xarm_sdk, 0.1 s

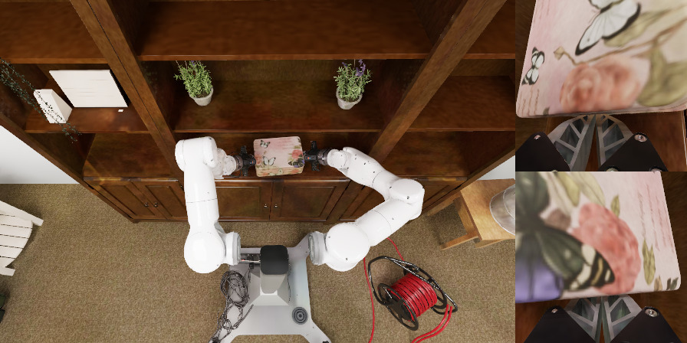R 568 -183 80, 52 50 -69, 79 3 62, 0. L 543 78 79, 54 -48 -69, -80 -5 -60, 0. Camera -187 41 1264, 49 1 -87, 0 -100 -1
right.set_servo_cartesian([567.7, -182.5, 79.8, 138.2, -22.2, 110.9])
right.set_gripper_position(0)
left.set_servo_cartesian([542.6, 78.4, 78.6, -139.2, -24.3, -106.2])
left.set_gripper_position(0)

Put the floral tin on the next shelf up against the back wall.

right.set_servo_cartesian([524.7, -150.4, 136.6, 137.2, -24.4, 113.9])
right.set_gripper_position(2)
left.set_servo_cartesian([510.0, 62.6, 136.5, -137.9, -26.2, -108.8])
